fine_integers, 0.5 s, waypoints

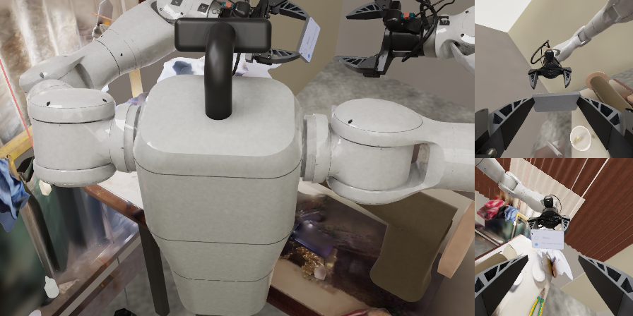R 411 -219 424, 39 87 -30, 85 -22 48, 89. L 418 -126 422, -24 -97 -2, -82 22 -53, 83. Camera -574 -55 1093, 69 4 -72, 6 -100 0
41056,-21885,42398,-15239,-16945,-15960,8902,41772,-12566,42169,6779,-16649,14220,8280

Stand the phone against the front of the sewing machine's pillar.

40888,-21530,43290,-14655,-17218,-16060,8902,42753,-12341,42827,6931,-16315,14483,6810
